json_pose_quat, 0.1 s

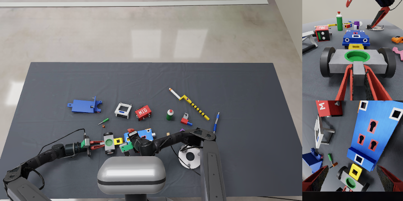R 383 42 112, 47 36 -81, -75 -33 -58, 97. L 370 219 50, 17 -98 -12, -98 -17 0, 14. Camera 65 -30 1208, 45 -3 -89, -3 -100 2
{"right": {"position": [0.383, 0.042, 0.112], "rotation": [0.289, -0.807, 0.504, -0.109], "gripper": 0.097}, "left": {"position": [0.370, 0.219, 0.050], "rotation": [0.427, 0.572, -0.481, 0.509], "gripper": 0.014}}

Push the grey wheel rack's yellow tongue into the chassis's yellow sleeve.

{"right": {"position": [0.384, 0.045, 0.104], "rotation": [0.254, -0.802, 0.536, -0.070]}, "left": {"position": [0.369, 0.219, 0.048], "rotation": [0.427, 0.571, -0.483, 0.509], "gripper": 0.000}}
